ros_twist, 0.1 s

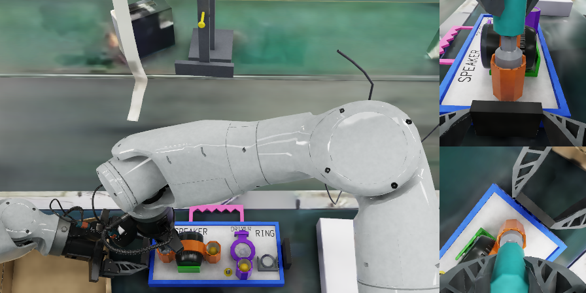R 306 111 117, 1 -2 -100, 78 63 -1, 24. L 304 165 40, 0 -87 -50, -100 0 0, 56. Camera 0 11 855, 58 -1 -81, 0 -100 1

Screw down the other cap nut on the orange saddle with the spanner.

right_twist: {linear: {x: 0.000, y: -0.016, z: -0.001}, angular: {x: -0.05, y: -0.04, z: -1.21}}
right_gripper: {position: 0.020}
left_twist: {linear: {x: 0.000, y: 0.000, z: 0.000}, angular: {x: 0.00, y: 0.00, z: 0.00}}
left_gripper: {position: 0.014}
